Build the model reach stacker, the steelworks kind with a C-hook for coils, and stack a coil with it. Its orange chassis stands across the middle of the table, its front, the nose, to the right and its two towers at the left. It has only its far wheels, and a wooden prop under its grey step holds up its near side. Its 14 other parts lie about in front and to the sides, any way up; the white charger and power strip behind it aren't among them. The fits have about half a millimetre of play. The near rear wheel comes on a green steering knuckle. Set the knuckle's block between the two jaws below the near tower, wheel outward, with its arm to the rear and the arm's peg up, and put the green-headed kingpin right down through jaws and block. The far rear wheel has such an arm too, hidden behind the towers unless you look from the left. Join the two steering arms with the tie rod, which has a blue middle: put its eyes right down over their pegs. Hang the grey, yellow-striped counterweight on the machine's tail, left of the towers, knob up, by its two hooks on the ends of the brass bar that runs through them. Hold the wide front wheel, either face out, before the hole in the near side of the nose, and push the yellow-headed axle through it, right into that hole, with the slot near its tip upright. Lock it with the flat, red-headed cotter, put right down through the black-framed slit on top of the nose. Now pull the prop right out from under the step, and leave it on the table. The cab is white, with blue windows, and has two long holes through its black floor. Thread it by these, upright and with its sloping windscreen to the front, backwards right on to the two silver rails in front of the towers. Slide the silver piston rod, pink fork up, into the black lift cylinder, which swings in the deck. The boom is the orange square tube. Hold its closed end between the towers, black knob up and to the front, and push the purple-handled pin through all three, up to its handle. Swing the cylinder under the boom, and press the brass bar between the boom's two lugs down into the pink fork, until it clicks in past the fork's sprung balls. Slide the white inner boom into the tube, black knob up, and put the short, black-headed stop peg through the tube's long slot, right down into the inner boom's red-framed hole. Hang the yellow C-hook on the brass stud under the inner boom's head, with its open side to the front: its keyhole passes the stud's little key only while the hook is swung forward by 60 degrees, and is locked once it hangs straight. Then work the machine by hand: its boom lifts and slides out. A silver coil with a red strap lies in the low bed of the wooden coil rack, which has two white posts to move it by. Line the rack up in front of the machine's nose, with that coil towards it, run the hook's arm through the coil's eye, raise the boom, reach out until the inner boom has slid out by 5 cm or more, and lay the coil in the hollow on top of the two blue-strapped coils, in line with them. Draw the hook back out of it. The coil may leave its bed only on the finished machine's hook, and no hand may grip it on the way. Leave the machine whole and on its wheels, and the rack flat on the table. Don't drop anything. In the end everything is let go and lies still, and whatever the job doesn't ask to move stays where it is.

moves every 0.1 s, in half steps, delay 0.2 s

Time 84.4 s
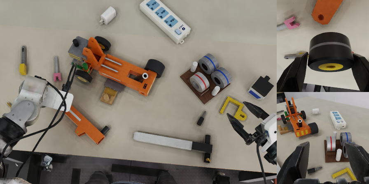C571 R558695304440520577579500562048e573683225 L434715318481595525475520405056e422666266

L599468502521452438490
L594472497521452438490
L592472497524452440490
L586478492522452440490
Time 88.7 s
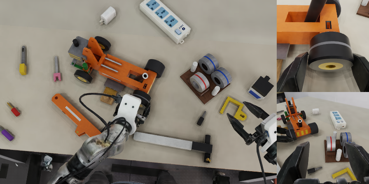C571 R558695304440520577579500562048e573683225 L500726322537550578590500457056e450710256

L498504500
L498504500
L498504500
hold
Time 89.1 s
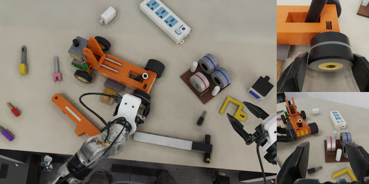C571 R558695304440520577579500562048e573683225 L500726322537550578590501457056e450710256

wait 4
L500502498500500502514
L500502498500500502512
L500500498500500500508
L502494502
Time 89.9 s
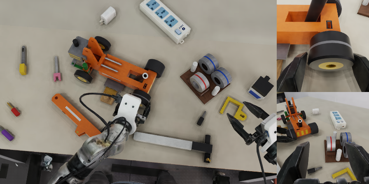C571 R558695304440520577579500562048e573683225 L500726322536551578590501457062e450710256

L502494502
L500494502
L497488494
L494484485
L491482479
L489482477498500498500
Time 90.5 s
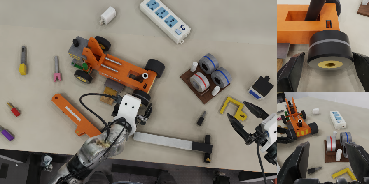C571 R558695304440520577579500562048e573683225 L500726321537550579590501457066e449710256

L488474475497496494500
L486468472497494490500
L465458471496488486500
L447450469495484482500
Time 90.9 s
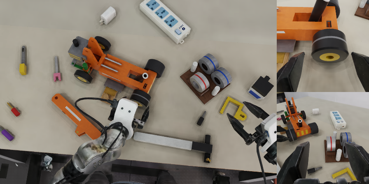C571 R558695304440520577579500562048e573683225 L498722317536549579591500459066e448710253

L419462487496482484500
L404476506496480488500
L388490522495478495500
L385496527495478495500
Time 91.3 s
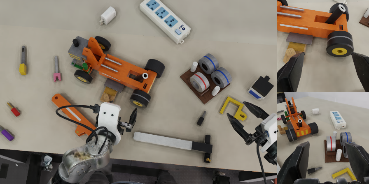C571 R558695304440520577579500562048e573683225 L487715314531548582595491470066e445710248

L377502530495478497500
L373504532495476497500
L370502535496476499500
L371502533496476499500
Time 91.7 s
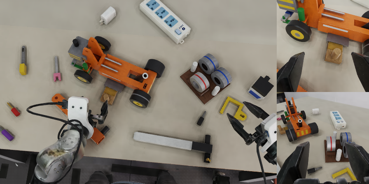C571 R558695304440520577579500562048e573683225 L466714319520550584598489483066e436707244

L367502533496476499500
L367504533495476497500
L364506536496476501500
L362508540495476505500
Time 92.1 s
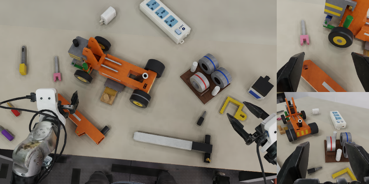C571 R558695304440520577579500562048e573683225 L445715324510552585599489495066e430702244

L369516545494480513480
L372524551492484517480
L398530539492490517481
L421530525492492513491
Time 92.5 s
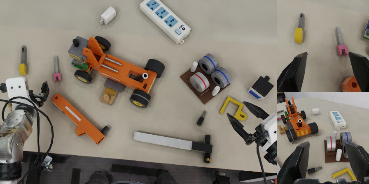C571 R558695304440520577579500562048e573683225 L424717332499554584599492507053e426697249

L453516511495496509500
L470504504499496506500
L482494501
L486490502
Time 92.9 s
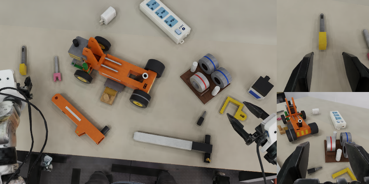C571 R558695304440520577579500562048e573683225 L414722336493557582600498510040e425693255

L488492500
L488492500
L490492499
L492494499
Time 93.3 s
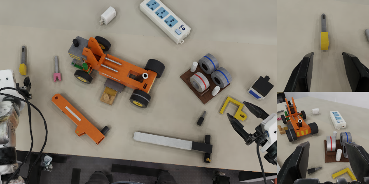C571 R558695304440520577579500562048e573683225 L413722337492557582600499510040e425693255

L494496499
hold
hold
hold
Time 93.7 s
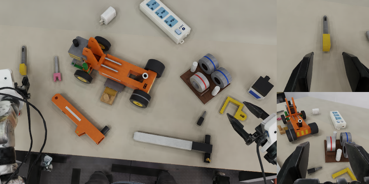C571 R558695304440520577579500562048e573683225 L412721337492556582599499511040e425693255

hold
L498516516
L498528529
L497532533
L500534526
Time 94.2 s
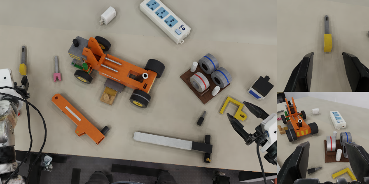C571 R558695304440520577579500562048e573683225 L411721338491556582599499511040e425693256

L499530522
L503526520
L504520516
L506516513
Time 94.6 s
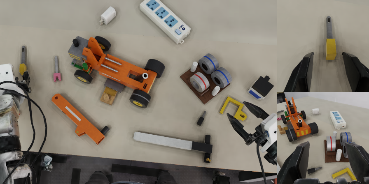C571 R558695304440520577579500562048e573683225 L410726343491556582599499512040e428693262

L506514513
L508514515
L508514517
L508512513
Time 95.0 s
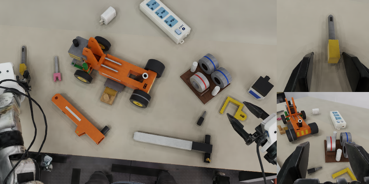C571 R558695304440520577579500562048e573683225 L409728345490556582599499512040e430692265

L507508507
L511504505
L513500506500504500461
L513500506500504500461
